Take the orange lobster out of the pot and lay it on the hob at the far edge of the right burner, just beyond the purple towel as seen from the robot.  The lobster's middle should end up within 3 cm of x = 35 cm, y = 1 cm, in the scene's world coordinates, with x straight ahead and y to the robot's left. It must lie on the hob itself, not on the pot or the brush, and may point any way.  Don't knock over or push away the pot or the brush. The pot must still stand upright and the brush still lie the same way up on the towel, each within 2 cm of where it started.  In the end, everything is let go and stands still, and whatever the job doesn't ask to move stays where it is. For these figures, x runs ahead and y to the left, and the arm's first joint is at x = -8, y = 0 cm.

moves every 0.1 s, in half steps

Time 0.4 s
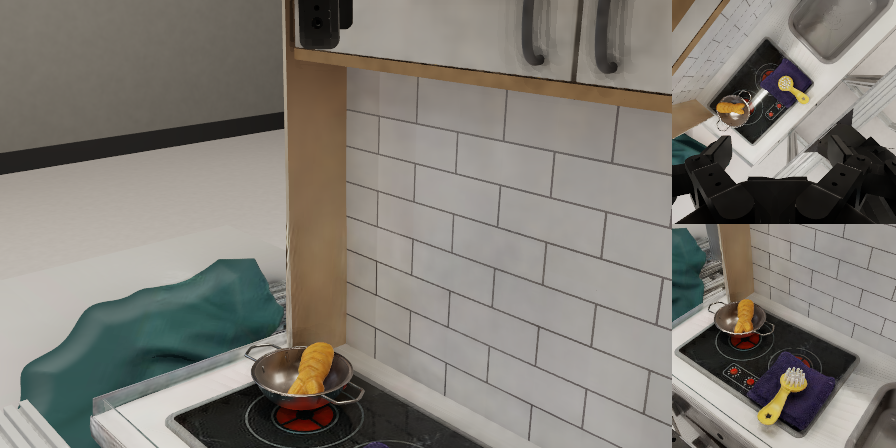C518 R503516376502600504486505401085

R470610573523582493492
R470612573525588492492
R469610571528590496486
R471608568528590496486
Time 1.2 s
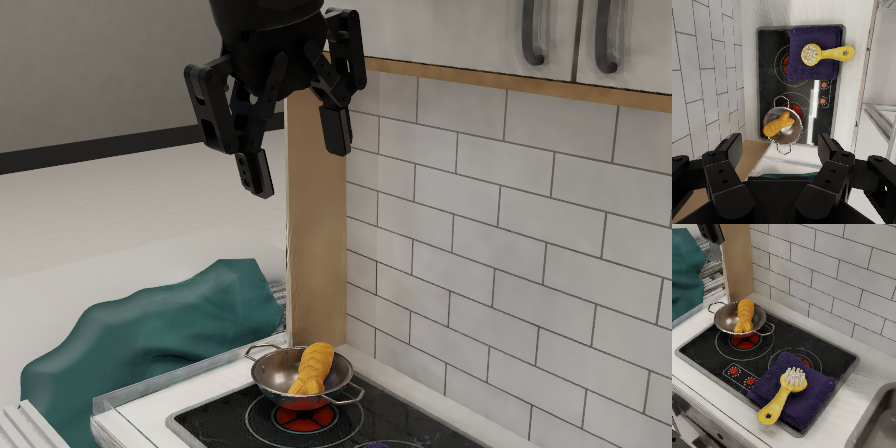C518 R497541393517596520425526439066

R478606556536588506484
R478608556539588507487
R478612556542586511483
R480616556542586513487
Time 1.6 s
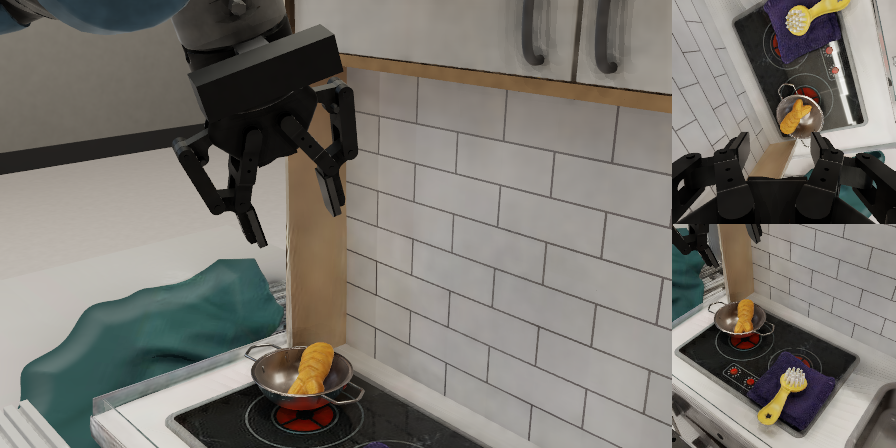C518 R496553400524593528408531475053

R481626558544584514485
R483634557545584516488
R486636555541572515492
R489636548534560513495
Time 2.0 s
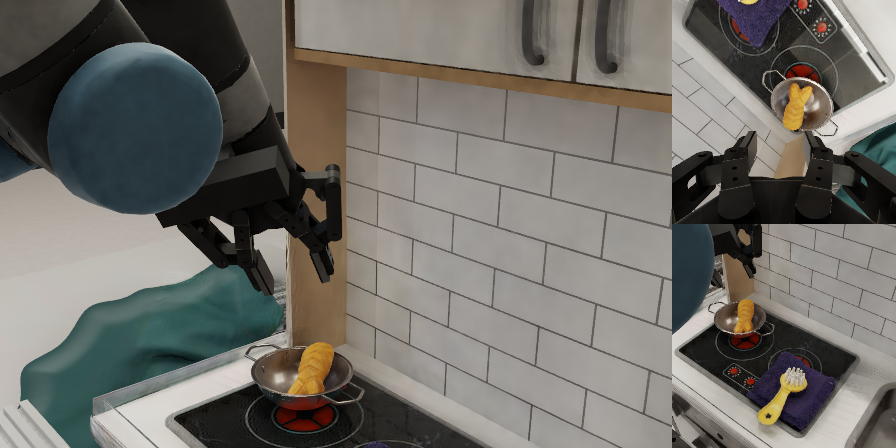C518 R495566407529589535404528509043

R492618537525542509500
R496604528514526507500
R495572515507514504500
R496548507503506503500
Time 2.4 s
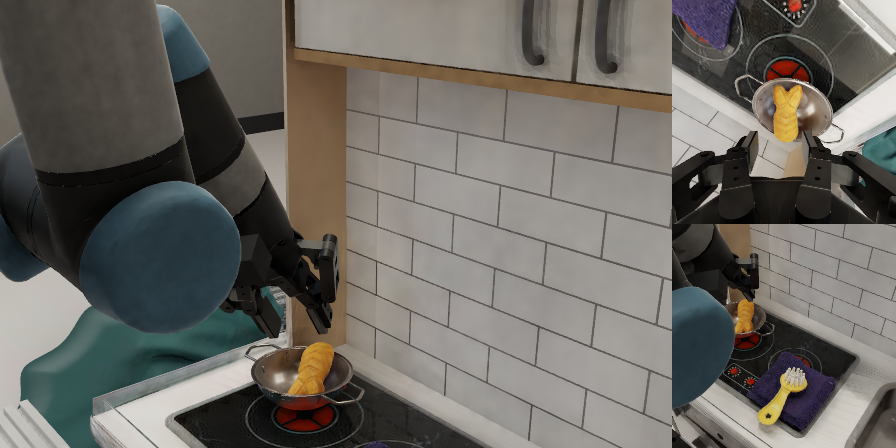C518 R495580412533586539407523528040

R495528503
R496516499
R496508499
R496506499
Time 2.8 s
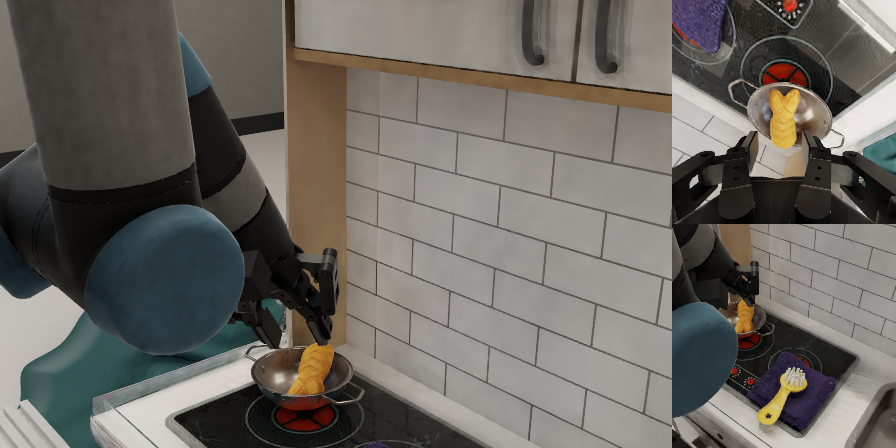C518 R495583412533586539407522529040

R496504499
R496502499
hold
hold
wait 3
